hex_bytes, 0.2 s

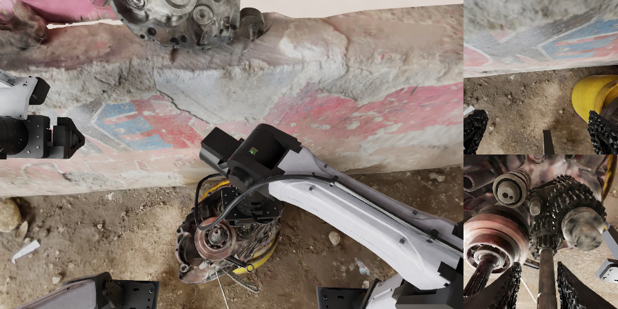R 19 536 107, -9 98 -19, 99 10 8, 36. L -337 393 228, 2 90 44, 100 -1 -3, 94. Camera 705, -2 90 44, 100 2 0

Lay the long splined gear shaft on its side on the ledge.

7FF7FA8048077FD7FFAB3800800800800800800000
